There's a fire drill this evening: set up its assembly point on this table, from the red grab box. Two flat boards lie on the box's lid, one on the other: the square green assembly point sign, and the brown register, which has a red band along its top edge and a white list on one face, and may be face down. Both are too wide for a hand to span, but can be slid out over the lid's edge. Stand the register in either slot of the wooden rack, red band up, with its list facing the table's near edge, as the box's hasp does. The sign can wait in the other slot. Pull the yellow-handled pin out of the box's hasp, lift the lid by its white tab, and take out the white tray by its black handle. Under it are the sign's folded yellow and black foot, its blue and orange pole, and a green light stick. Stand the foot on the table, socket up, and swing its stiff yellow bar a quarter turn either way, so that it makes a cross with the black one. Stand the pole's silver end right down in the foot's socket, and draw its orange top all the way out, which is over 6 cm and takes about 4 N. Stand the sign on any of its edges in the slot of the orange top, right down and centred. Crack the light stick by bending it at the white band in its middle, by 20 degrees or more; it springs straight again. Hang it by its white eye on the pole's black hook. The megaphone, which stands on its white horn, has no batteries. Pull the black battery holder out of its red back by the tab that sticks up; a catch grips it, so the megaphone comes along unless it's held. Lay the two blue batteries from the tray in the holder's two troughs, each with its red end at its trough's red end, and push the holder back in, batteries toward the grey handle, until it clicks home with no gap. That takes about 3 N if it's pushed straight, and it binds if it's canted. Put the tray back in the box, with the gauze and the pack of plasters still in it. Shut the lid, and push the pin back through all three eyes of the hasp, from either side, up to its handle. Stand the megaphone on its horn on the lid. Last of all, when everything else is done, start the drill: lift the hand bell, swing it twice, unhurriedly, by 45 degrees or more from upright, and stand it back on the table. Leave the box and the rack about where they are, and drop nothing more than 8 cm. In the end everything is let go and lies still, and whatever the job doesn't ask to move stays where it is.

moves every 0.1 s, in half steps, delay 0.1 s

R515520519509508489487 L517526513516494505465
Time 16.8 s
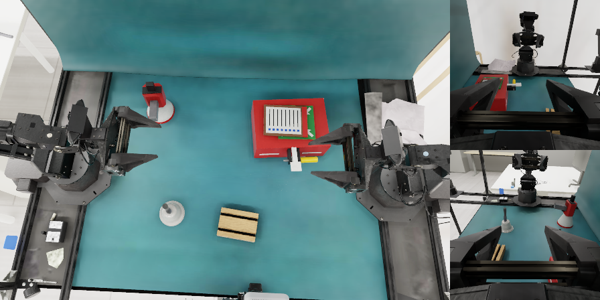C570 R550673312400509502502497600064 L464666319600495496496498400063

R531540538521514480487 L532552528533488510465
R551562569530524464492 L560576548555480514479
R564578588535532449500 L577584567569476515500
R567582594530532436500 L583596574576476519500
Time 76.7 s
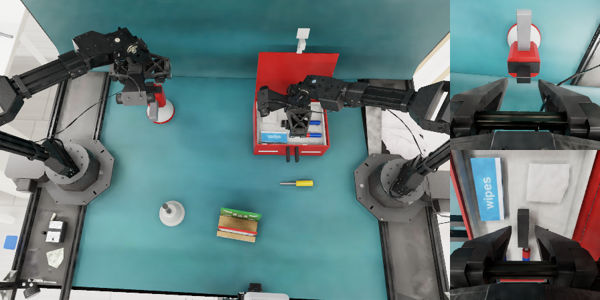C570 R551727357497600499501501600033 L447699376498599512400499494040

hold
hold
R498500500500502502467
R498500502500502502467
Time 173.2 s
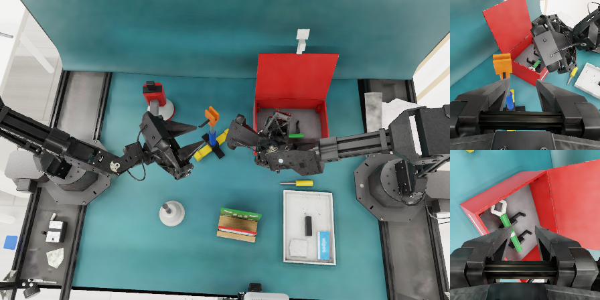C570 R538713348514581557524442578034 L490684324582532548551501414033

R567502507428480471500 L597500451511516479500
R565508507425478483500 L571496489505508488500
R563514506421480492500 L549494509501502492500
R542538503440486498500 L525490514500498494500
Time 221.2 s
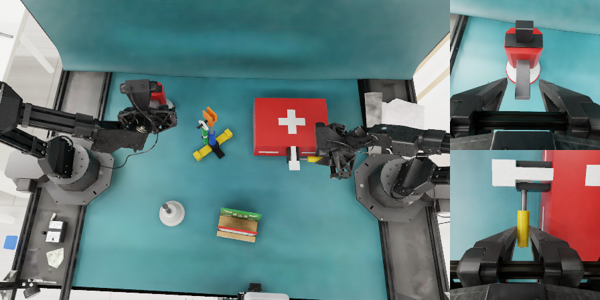C570 R568728328458591500500500600015 L448712362496571571600499507041

R486498501
R492500501
hold
hold
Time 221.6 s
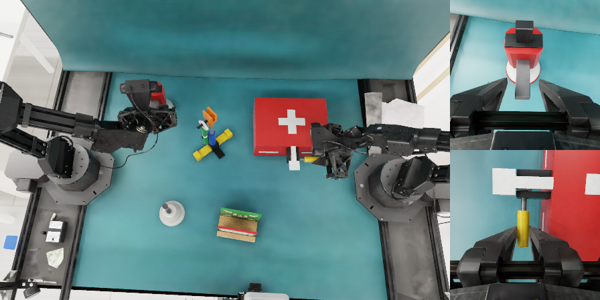C570 R566728328458591500500500600015 L448712362496571571600499507041

hold
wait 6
R494498500
R486498503
R480498501
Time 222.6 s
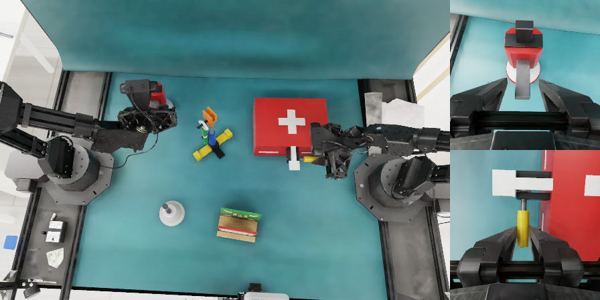C570 R565728328458591500500500600015 L448712362496571571600499507041

R478500502
R482500501
R488500501
R492498501
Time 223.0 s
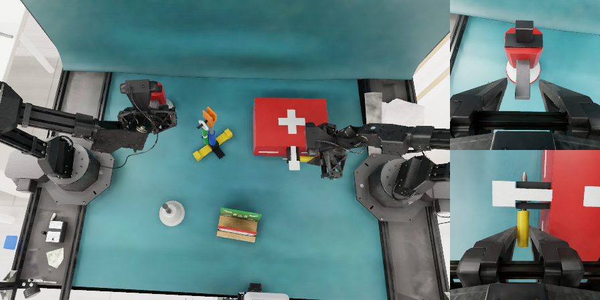C570 R562728328458591500500500600015 L448712362496571571600499507041

hold
hold
hold
hold
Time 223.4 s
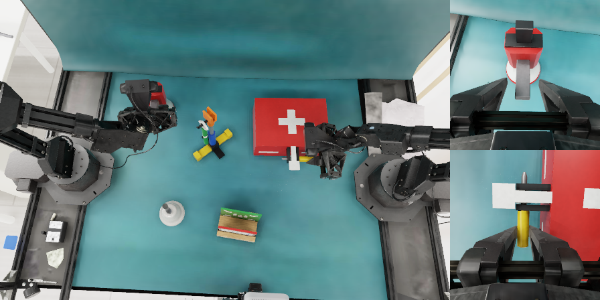C570 R562728328458591500500500600015 L448712362496571571600499507041

hold
L497518518
L495536536
L491538541500500502500
L490532531
L495518514
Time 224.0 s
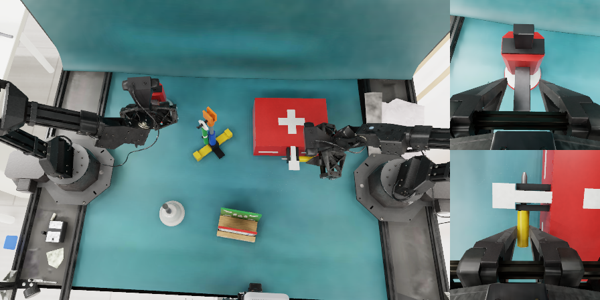C570 R562728328458591500500500600015 L448717368496570571600499506041

L496510506
L496504502
L494504502
L494504502498498502467
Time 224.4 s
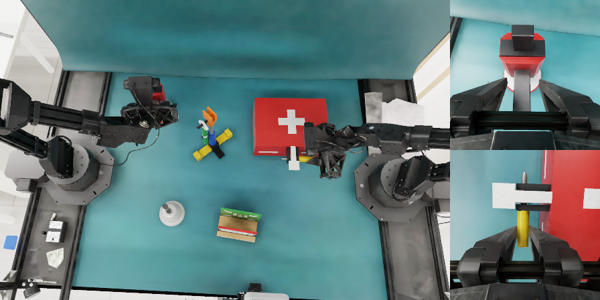C570 R562728328458591500500500600015 L448718368497570571600499506041

L494504502498498502467
L496504500498498500480
L496502500500500500488
L498502500500500500487
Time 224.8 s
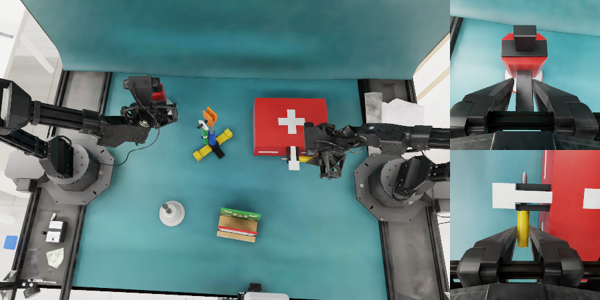C570 R562728329458591500500500600015 L448718369496571571600499506022

L500502500500500500487
hold
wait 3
R500500500500500502514
R502502500500500502511
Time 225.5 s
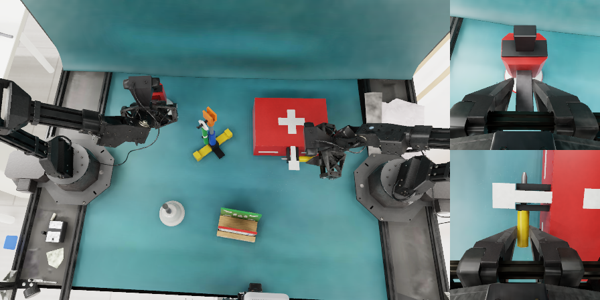C570 R561728328458591500500500600017 L448718369496571571600499506022

R514472501500500502508 L502462500500498498490
R530448500 L504422500500498494490
R516434475500502524507 L504372500501498492490
R498436448499504546507 L510336501503500492490
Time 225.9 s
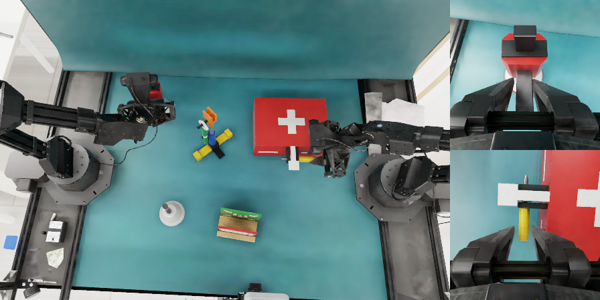C570 R562719328451587501500499600028 L446710368495572570600500507022

R470454416490502559500 L516322499503504492490
R450470395484500561500 L524320496501508492490
R438488390481500545500 L568348495502524494490
R434500392482500531500 L608374496502538494490
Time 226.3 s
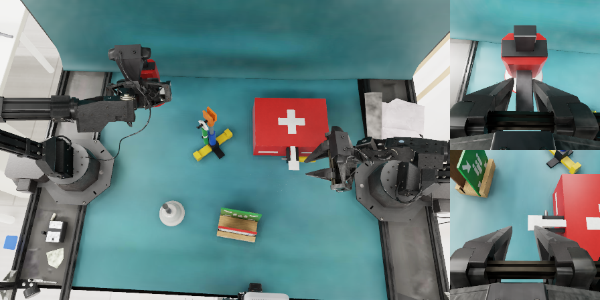C570 R553709312422562497500506600031 L450683369498572570600501502022

R443512408487502517500 L646414500504550494490
R465524436496506504500 L606446499503536492490
R459526437500514498500 L616460496503540492490
R444538422508526495500 L640466492503552492490
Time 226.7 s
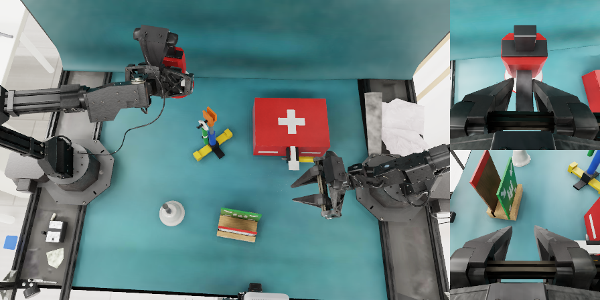C570 R544710298417556496503511599031 L469676369514572567598501478022

R435552400518530495500 L668466490503562490490
R441558432520522495500 L671472482503562490490
R444554474516512497500 L671476474503560490490
R456538507508508499500 L668482460501560488490
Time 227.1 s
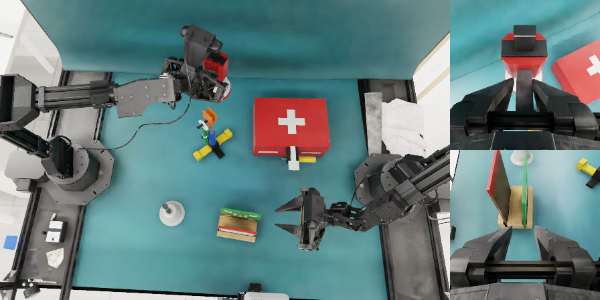C570 R532720284419558512516501599031 L500679366540573555580502440022

R471524510 L667486448501560486490
R486512507 L664488438501560486490
R494506506 L662488432501560486490
R499502508 L634494436501548486490
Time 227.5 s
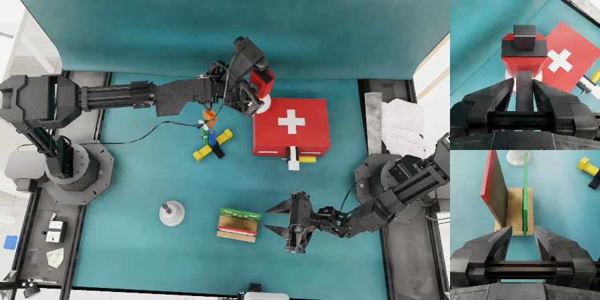C570 R529722284419558513517500599031 L524685360554574540558502418022

R501502508 L604496444499538484490
R501502508 L563496459501524486490
R501500508 L534496474501512486490
R502502506 L519492481501508486490
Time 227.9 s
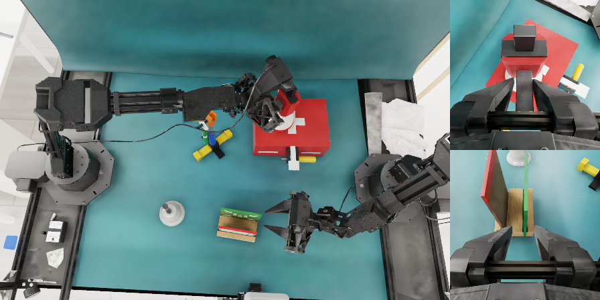C570 R528722285419557514517500599031 L535694355560574531545500411022

R502502506 L515498483503506488490
R504502504 L511492483501504490490
R502502504 L509494483502504494490
R504502502 L507490483502504496490
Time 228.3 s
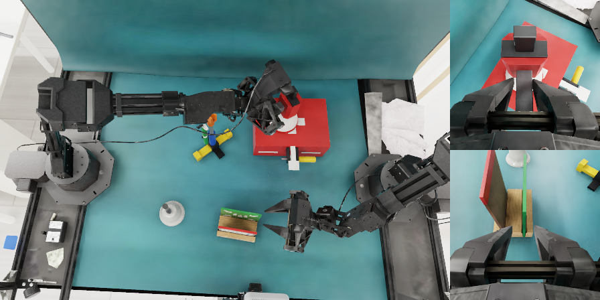C570 R528722285419557514517500599031 L536696355563571531545499411022

R504502502 L505490486
R502502502 L505490486
L505488486
L505490486
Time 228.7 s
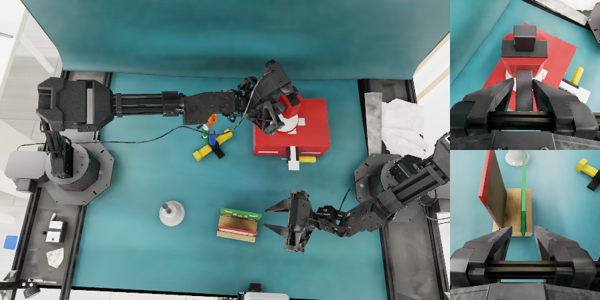C570 R529722285419557514517500599031 L536696355564571531544500410022

L505488486
L503490488
L501490488
L503490488
L503492488
L501494488
L501492490
L501494490
L501494492
L502494494
L500494498
L500494502
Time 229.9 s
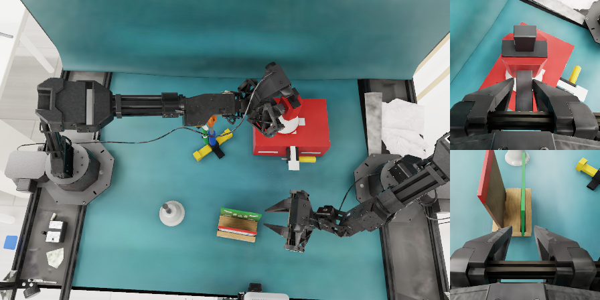C570 R529722285419557514517500599031 L537696353564571530543499410022

L500494506
L500494506
L500496504
L500494504
L500494504
L500494504
L500494504
R486510501 L500494504
R474520504 L500496504
R464528507 L500496504
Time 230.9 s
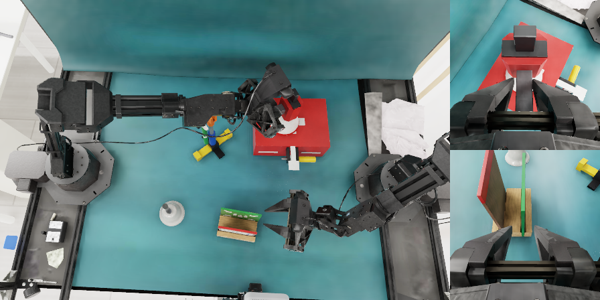C570 R527724286419558514517500599031 L536696353564571530543499410022

R456526503 L500496504
R462520501 L500496502
R472514498500498500500 L500496502
R482508497 L500496500
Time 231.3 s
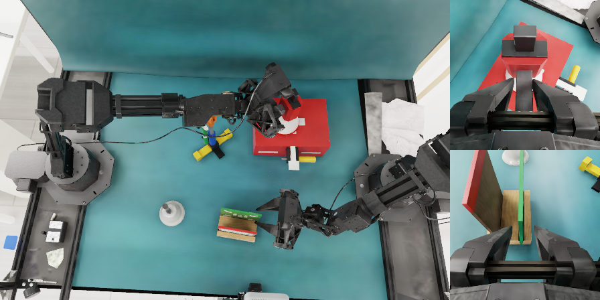C570 R522728287420558514517500599031 L536696353564571530543499410022

R488502497 L500496502
R492500497 L500496500
R492498497 L500496500
R494500496498500500469 L500496502
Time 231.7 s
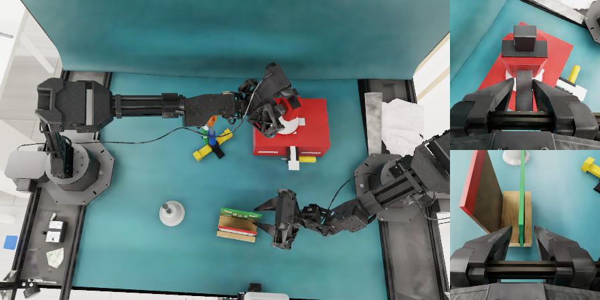C570 R521728287420558514516499599031 L536696353564571530543499410022

R494500496500500500469 L500496500
R494498498500500500483 L500496500
hold
hold
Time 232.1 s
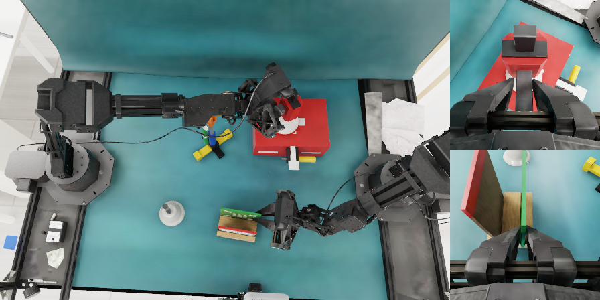C570 R521728287420558513517500599005 L536696353564571530543499410022

hold
L500496500
hold
hold
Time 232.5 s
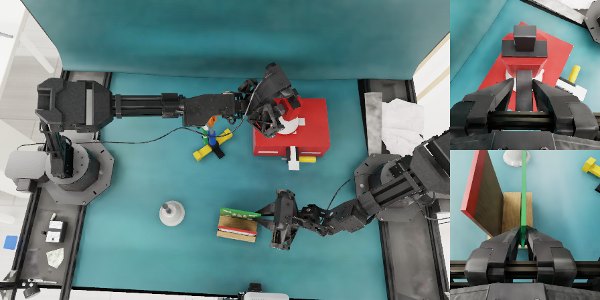C570 R521728287420558513516500599005 L536696353564571530543499410022

hold
hold
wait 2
L502500500500500500521
L502500500500500500521
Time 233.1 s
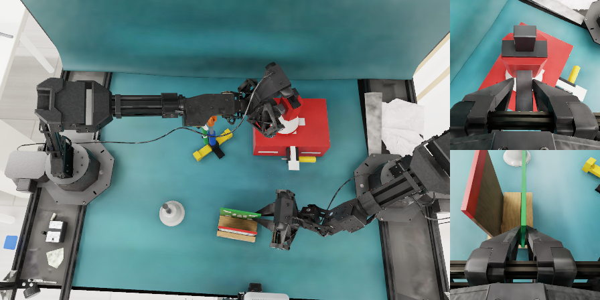C570 R521728287420558513516500599005 L536695353564570530543499410027

L479474487498500498515
L458454475
L428442451
L410446424
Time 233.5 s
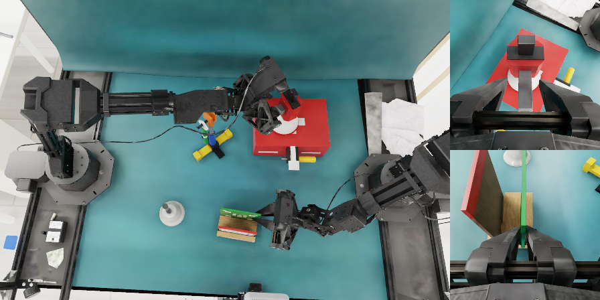C570 R521728287420558513516500599005 L531684350567568531544498410041

R500480502498500502496 L401470403499500508500
R500458500 L400492391497500512500
R500444502 L394528393489500521493
R500444500 L389554400482498527493
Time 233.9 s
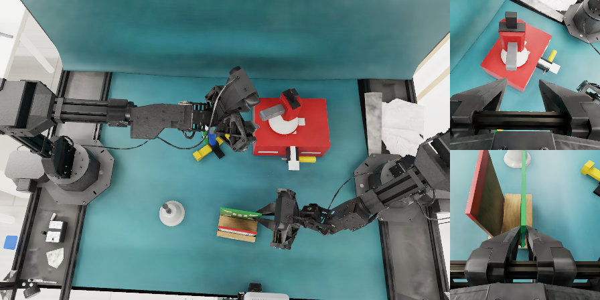C570 R521724287420558513515499599005 L513676331566570528543495410039

R500446500496504504496 L384570412476496536495
R500450502496504502496 L382580414475496540500
R490420525499512510496 L380582412477496544500
R481390543499518518496 L380582412479498546500
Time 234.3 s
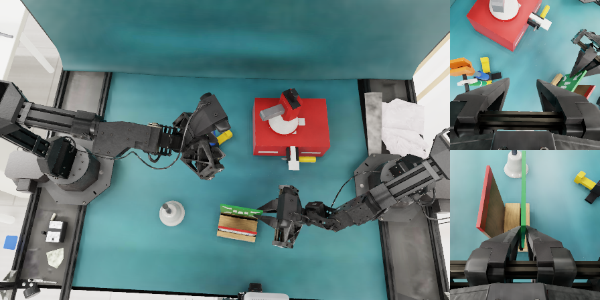C570 R521715288419557515517499598005 L493683316552584517547489412034

R471370572501530520496 L379584410481502547500
R466366587501536520496 L377582410483504549500
R464368593501542516496 L376580413488504553500
R463372595501542512496 L376580413492506555500
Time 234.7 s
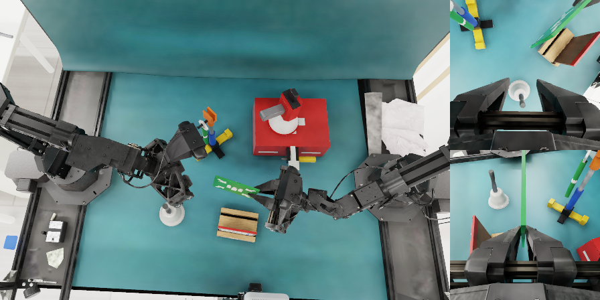C570 R515693302419548533536498593005 L472691299532595505547489413034

R459382597498542504496 L407594436499506548500
R457390599496542498496 L439604460503506538500
R453398606492542495496 L469596486504502526500
R451400606487540493496 L484578499505500518500
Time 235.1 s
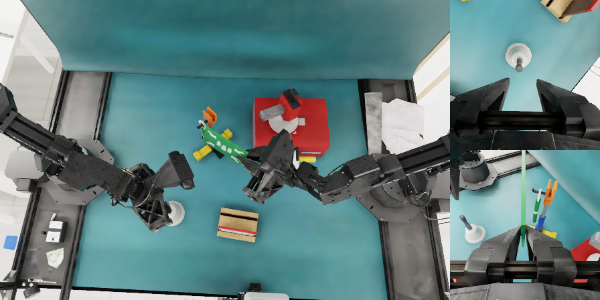C570 R507674319430549552559497581005 L461702290515599501545494411034

R452414610483534489496 L490554503505498514500
R452430610479528487496 L490544507507498514500
R467480573485516491496 L491536509507498514500
R484518533494506498496 L489536509507498514500
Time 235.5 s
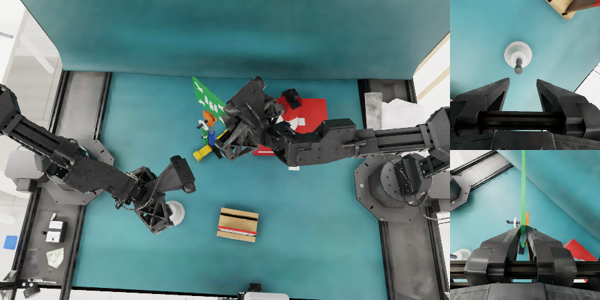C570 R500663339446560559573498568005 L461704290515599501545494411034

R488522501 L488536507507498514500
R489514491500496506496 L490534507507498514500
R493506492 L488534507507498514500
R495502492 L488534507505498514500
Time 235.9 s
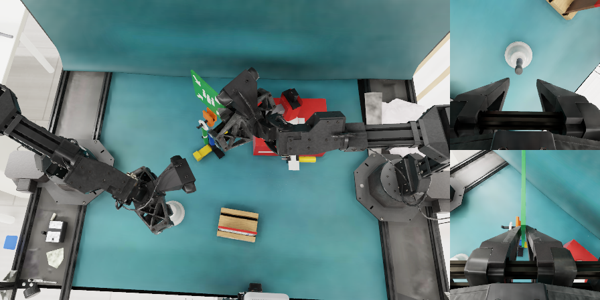C570 R498667339446560559573499568005 L461705290514599502545496411034

R497500492 L490526507505500510500
R495498492 L494516504502500506500
R497498492 L498508502
R498498494 L500504502
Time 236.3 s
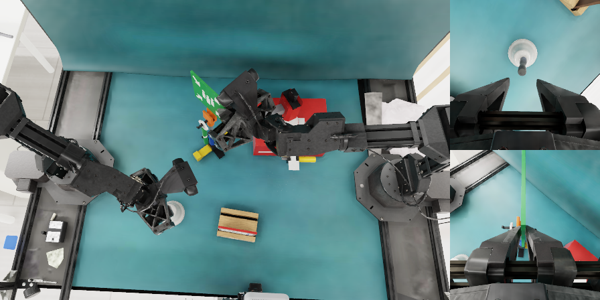C570 R498667339445559559573499569005 L460708290510599504545499411034

R498498494
hold
hold
hold
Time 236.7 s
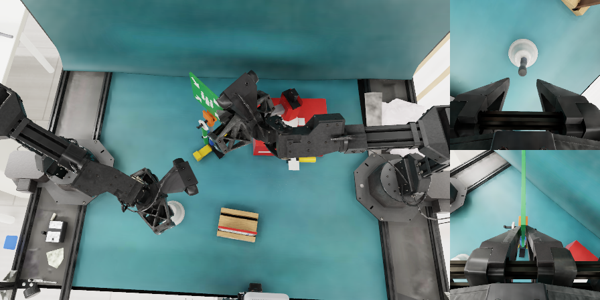C570 R498667338445559559572499569005 L460709291510599504546499411034

hold
R502506500
R500512500
R500516502
R500518502
R500522500
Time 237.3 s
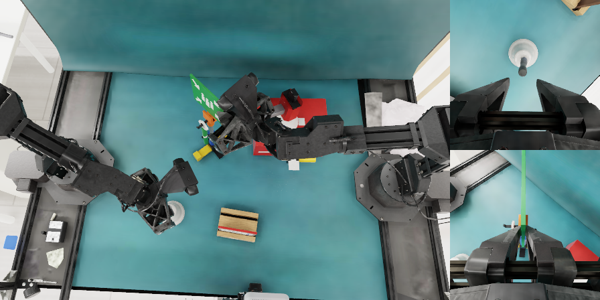C570 R498670338444559559572500569005 L460709291510599504546499411034

R500522500
R500522498
R500522500
R498516500
